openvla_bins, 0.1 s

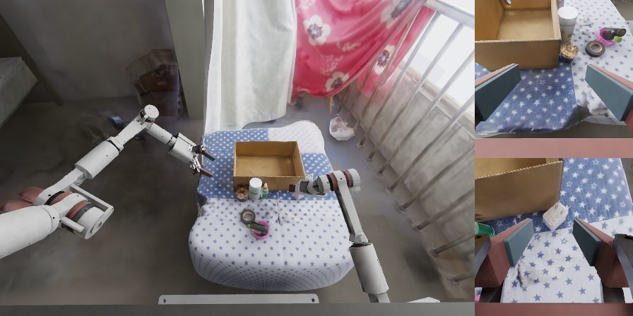R 255 135 894, 10 21 97, 98 14 -13, 50. L -98 40 916, 71 51 48, -8 74 -67, 78. Base. Camera 848, 0 -66 -75

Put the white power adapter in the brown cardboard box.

128 128 129 128 128 128 165 128 128 128 128 128 128 253 128 128 128
